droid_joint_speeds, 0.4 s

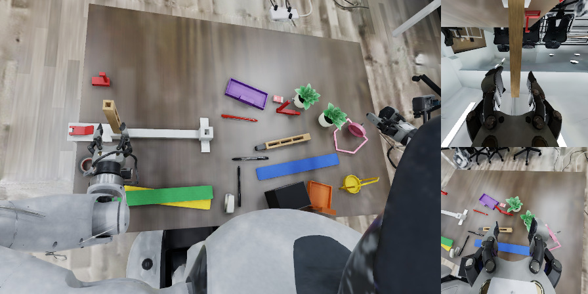R joints -97 -50 137 -109 -17 -25 71, 402 -475 276, 80 30 -52, 25 -95 -17, 66. L joints -2 -25 63 -124 150 -40 -74, 373 310 161, 96 -1 -27, 0 100 -2, 47. Camera 141 208 875, 24 -26 -94, -6 -96 26

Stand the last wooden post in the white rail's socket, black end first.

[-0.16, 0.19, 0.13, 0.35, 0.71, 0.00, 0.24, 0.54, -0.11, 0.61, 0.04, -0.36, 0.28, 0.26, 0.26, 0.61]
